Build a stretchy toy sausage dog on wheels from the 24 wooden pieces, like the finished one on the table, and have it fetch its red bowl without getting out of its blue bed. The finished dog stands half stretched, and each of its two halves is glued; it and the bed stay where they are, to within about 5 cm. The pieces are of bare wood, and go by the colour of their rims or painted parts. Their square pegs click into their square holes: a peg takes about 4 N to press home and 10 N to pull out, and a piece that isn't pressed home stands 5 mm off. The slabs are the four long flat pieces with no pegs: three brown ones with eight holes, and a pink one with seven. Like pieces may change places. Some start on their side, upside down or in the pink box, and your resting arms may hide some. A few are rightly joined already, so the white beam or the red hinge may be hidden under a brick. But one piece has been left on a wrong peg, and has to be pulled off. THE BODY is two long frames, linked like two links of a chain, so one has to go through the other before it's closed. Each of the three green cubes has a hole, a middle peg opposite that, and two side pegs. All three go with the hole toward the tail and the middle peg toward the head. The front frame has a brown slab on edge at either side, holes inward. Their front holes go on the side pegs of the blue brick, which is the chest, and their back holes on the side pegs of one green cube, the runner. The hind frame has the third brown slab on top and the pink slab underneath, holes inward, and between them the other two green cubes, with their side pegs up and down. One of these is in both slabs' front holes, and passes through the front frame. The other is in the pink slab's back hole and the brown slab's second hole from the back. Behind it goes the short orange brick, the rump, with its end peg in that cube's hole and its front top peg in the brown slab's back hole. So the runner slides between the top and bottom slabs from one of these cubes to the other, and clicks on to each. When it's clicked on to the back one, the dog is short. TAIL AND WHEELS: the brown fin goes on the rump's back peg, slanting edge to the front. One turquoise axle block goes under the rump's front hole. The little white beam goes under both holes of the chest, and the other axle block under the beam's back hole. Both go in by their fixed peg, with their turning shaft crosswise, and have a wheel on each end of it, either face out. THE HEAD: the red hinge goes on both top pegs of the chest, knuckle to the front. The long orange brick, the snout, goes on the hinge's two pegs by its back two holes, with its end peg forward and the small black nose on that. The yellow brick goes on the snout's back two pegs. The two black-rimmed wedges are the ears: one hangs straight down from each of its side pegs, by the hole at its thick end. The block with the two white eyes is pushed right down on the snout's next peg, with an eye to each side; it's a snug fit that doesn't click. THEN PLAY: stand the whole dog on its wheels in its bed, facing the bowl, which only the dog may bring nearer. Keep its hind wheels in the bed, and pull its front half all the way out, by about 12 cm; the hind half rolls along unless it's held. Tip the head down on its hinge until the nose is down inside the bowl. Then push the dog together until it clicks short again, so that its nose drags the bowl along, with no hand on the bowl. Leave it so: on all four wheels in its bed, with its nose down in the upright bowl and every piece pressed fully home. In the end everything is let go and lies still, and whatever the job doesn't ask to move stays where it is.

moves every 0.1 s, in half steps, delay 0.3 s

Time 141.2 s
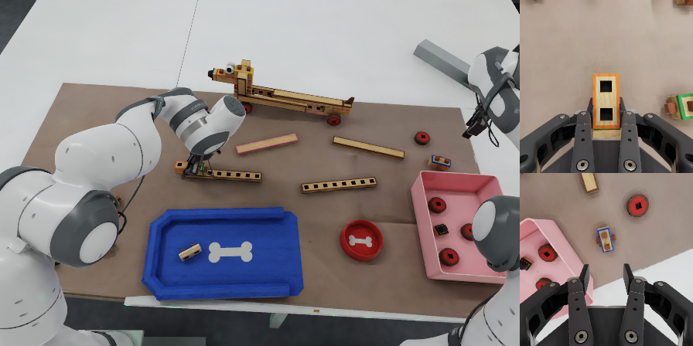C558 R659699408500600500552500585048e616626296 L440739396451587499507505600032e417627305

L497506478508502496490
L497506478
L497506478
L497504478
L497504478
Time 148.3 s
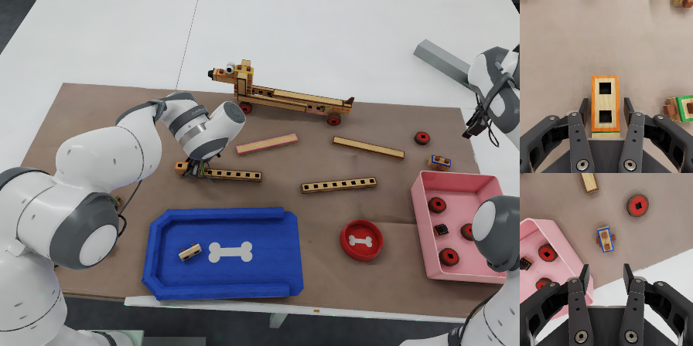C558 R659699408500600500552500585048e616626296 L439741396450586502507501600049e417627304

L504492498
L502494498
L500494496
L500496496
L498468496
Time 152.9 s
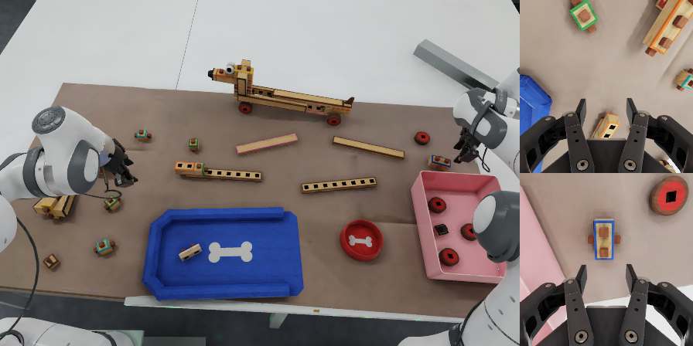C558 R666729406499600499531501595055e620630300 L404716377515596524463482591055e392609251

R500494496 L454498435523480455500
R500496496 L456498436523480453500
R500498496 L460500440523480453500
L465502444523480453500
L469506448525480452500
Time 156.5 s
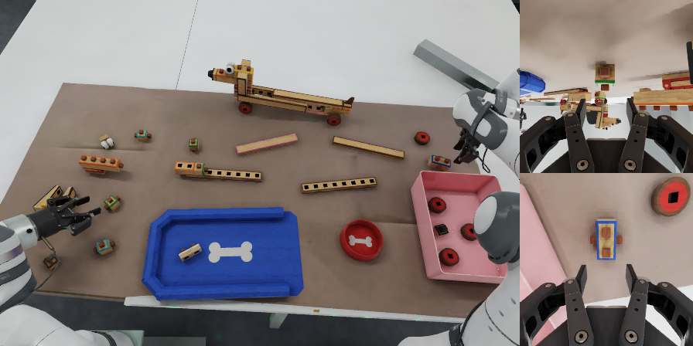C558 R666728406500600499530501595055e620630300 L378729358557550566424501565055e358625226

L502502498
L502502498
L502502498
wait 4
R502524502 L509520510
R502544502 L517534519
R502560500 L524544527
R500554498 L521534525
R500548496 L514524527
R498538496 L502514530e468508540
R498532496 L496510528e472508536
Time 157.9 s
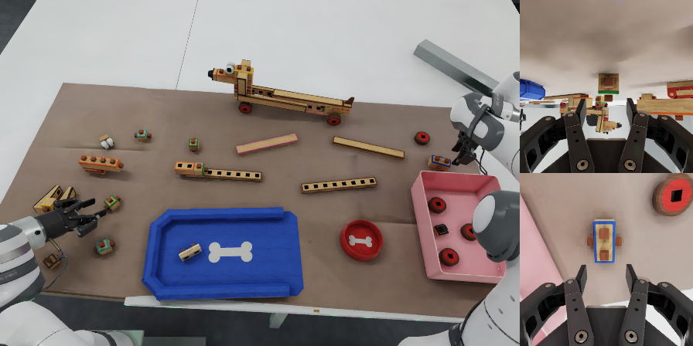C558 R666732406500600499531501595055e620631301 L380734358556551565424501565055e354626229

R498528496 L496510528
R498522494 L492506527
R496522494 L492504527
R496522494 L492502527
R496524496 L492504527
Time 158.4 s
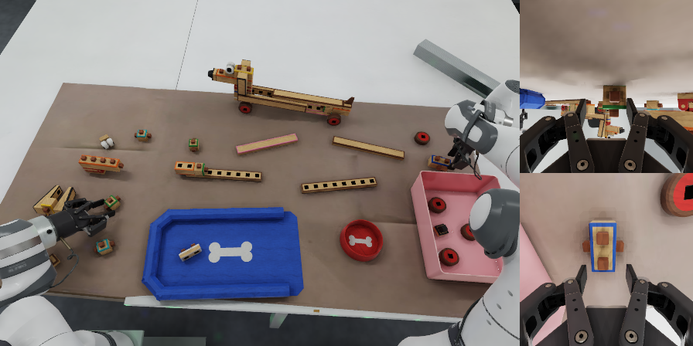C558 R666739406500600499531501595055e621633303 L384739361557551564425502566055e347628236

R496524496 L492502527506498500500e481510523
R498518496 L490498527506498500500e487506519
R498512496 L485494525506498502500
R498506496 L483490523
R496504496 L481490521
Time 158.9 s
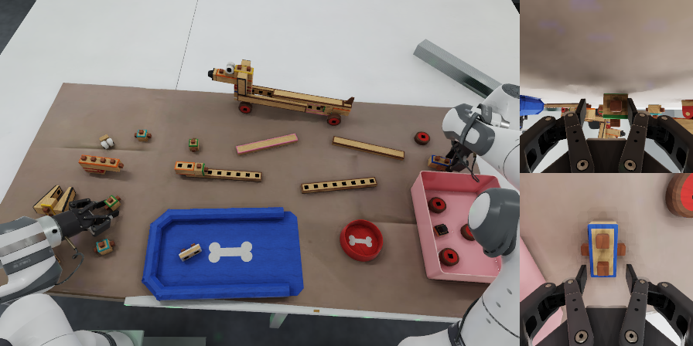C558 R666743406500600499531501595055e621634304 L386742362558551564425502566055e344630240

R496504496502500500492 L481490519504498502492
R496504496502500500492 L481490519504498502492
R496502494500500500492 L483492517504498502492
R496500494 L491494513
R496496496 L496498506
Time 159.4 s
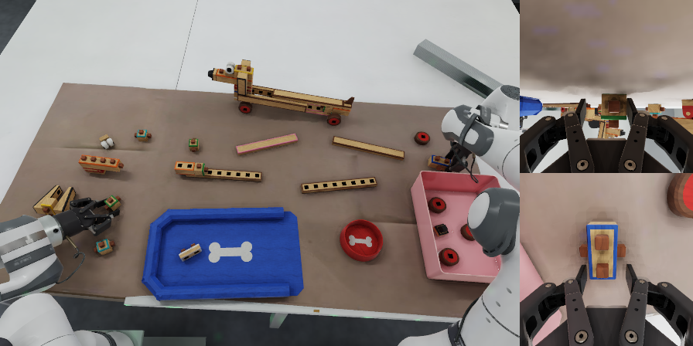C558 R666744406500600499531501595055e621634304 L386742363557551564425502566055e343630241

R498494498
R498494498
R498494498
R498494498
R498494496
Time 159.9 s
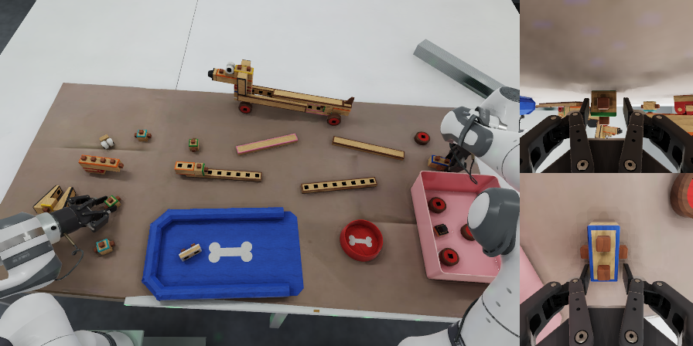C558 R666745406500600499531500595047e621634304 L384742365556550566424500565047e343630242

R500496496500500500460 L502500498500500498460
R500498496500500500460 L502500498500500498460
R500500496500500500460 L502500498500500500460
R500500496500500500468 L502498500500500500468
R500502498500500500468 L502498500500500500468
R502502498500500500468 L502498500500500500468
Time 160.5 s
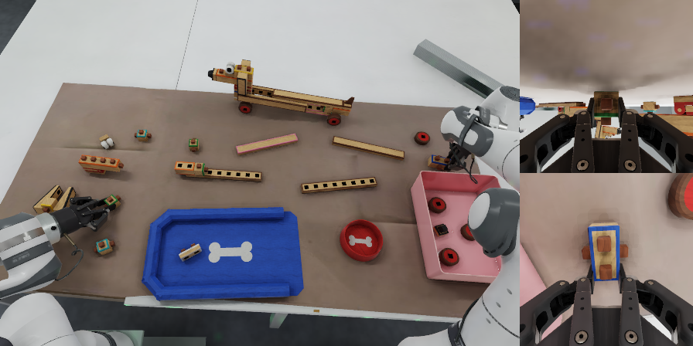C558 R666744406500600500531500595032e621634304 L384742365556550566424500565032e343631242

R502502500
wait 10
Le521480513
Le540462526
L498502496e560444541
L494506494e581430553
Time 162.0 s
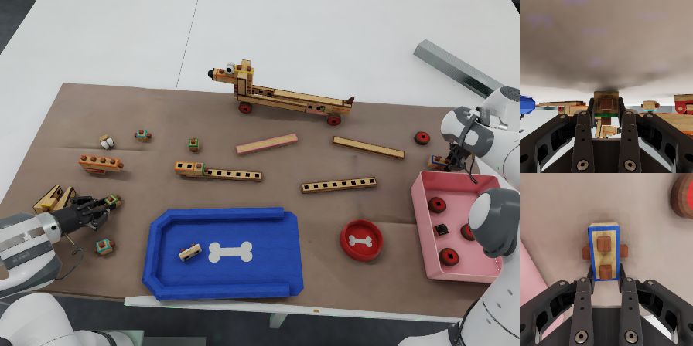C558 R666744406500600500531500595032e621634303 L384741365557550566424500565032e343630242

L488512495494502504490e596420565
L488514497494502506490e604422574
L488514501494502506490e605430576
L492512500496502506490e600440572
L494508500e592454565
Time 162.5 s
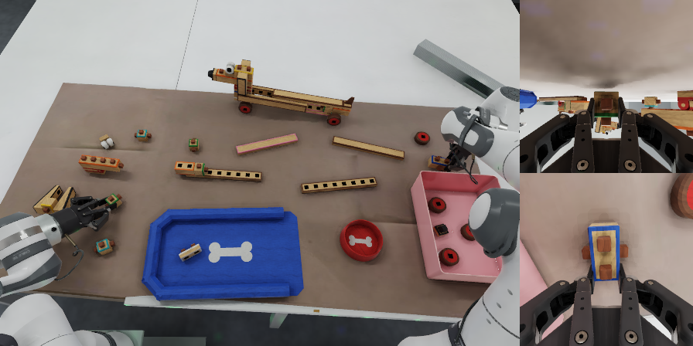C558 R666744406500600500531500595032e621634303 L385740365558547567424501565032e351624246

L494504500e585464553
L496498500e577474546
L496498498e575478542
L496498498e576482540
hold
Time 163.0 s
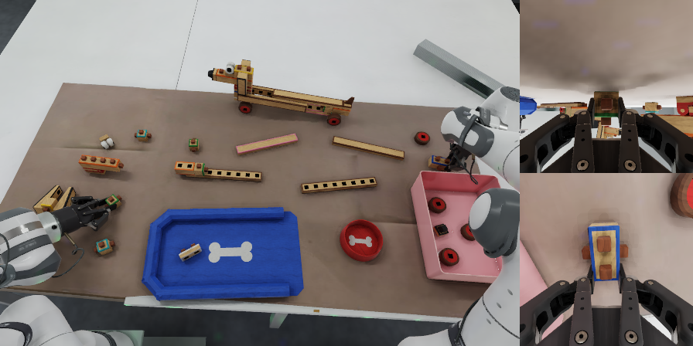C558 R666744406500600500531500595032e621634303 L384742365557551565425500566032e369614259

hold
hold
hold
hold
L504498500
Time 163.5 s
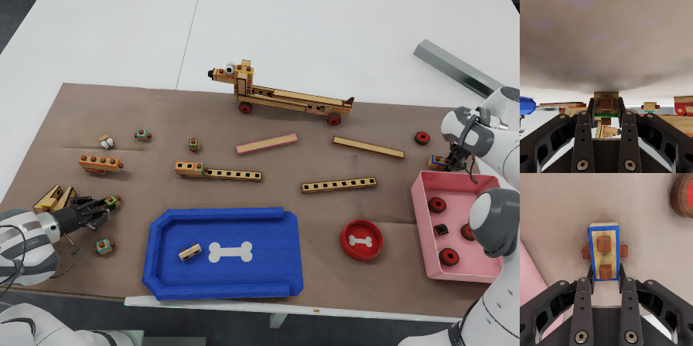C558 R666744406500600500531500595032e621634303 L384742365557550565425500566032e380611266

L506498500
L506498500
L506498500
L504498500
hold
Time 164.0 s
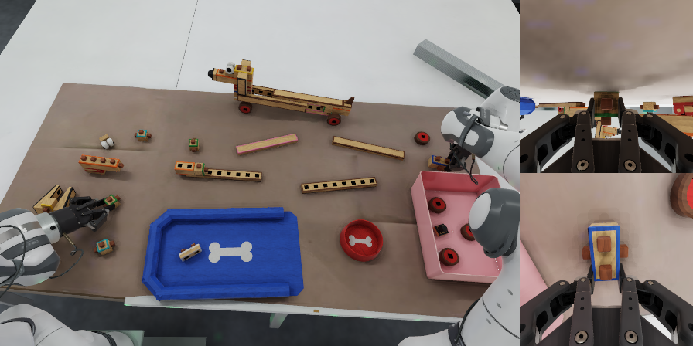C558 R666744406500600500531500595032e621634303 L383742365557550565424500565032e380611266

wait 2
L502468500
L502438500
L506420498500514500490
L512402495502526496490
L518404493504536494490
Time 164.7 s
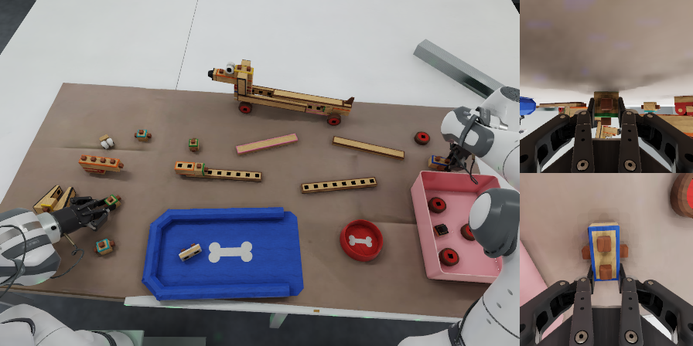C558 R666744406500600500531500595032e621634303 L384742365556551565425500566032e380611264

L522418495504542494490
L534440494500548496490
L538458492496550498490
L539474490492552500490
L537486490490554503490
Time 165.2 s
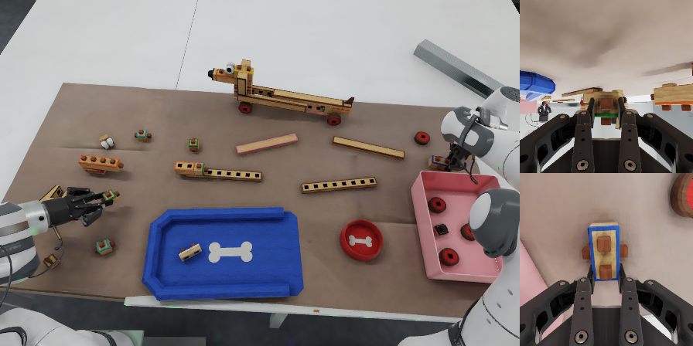C558 R666744406500600500531500595032e621634303 L388729363569549554439498580032e376611253

L537498488488554505490
L537506488488556509490
L539512486491558511490
L541516486493558510490
L539518484493558510490
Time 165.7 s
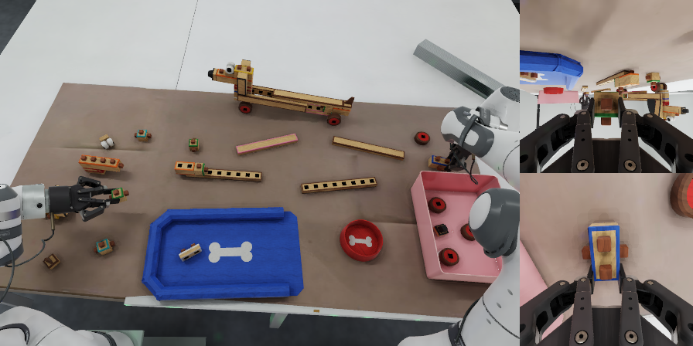C558 R666744406500600500531500595032e621634303 L398721361584545530467498594031e378611259

L539520482493558512490
L537520482495560512490
L539518482495560512490
L541518482495560512490
L541518482495560512490
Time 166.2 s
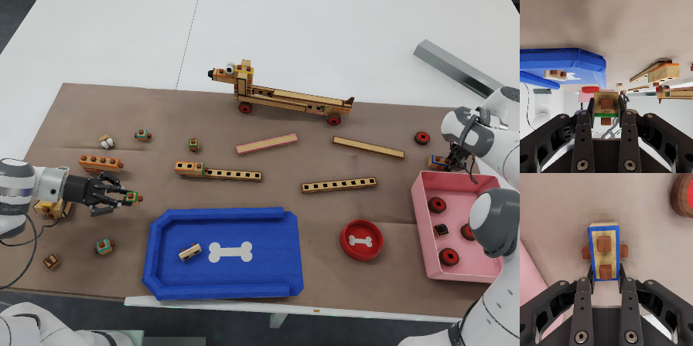C558 R666744406500600500531500595032e621634303 L409721358589545501500497600031e386611275

L539516482495562512490
L537516482495562514490
L537514482495562514490
L537514482497560514490
L537512482497560512490
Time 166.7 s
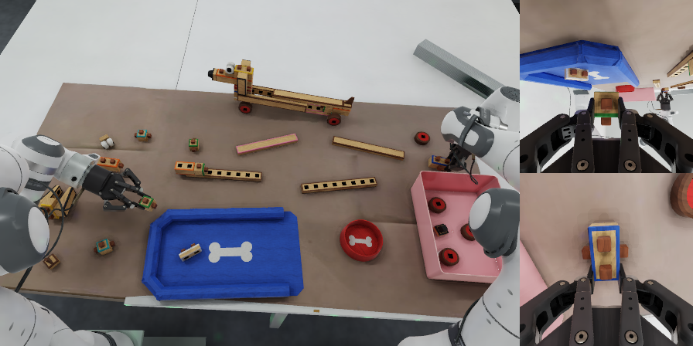C558 R666744406500600500531500595032e621634303 L420721355584546472533496594031e397615288

L535512482497562512490
L533512484497562512490
L533512486499562514490
L533512488499562514490
L533512488499562514490
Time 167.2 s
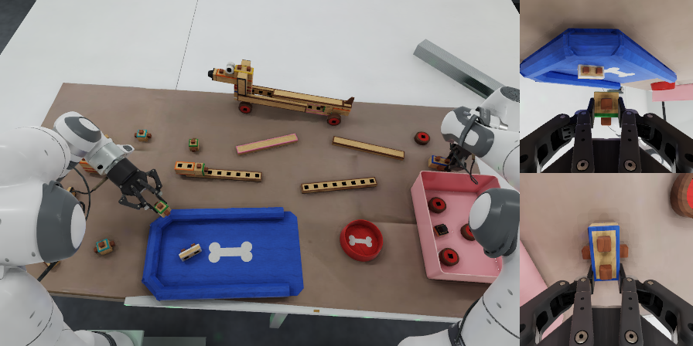C558 R666744406500600500531500595032e621634303 L431721351570546446563496578031e406619296

L533510488499562514490
L531510490499562514490
L532510492501560514490
L532510494501560514490
L528510496501558514490
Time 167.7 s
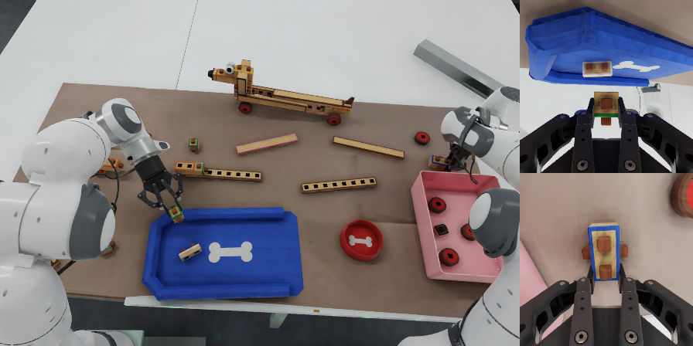C558 R666744406500600500531500595032e621634303 L442722347547547426586495552031e415624301

L522508499501552514490
L516508503503546512490
L502508508503532512490
L496506508503528512490
L492504508503524514490
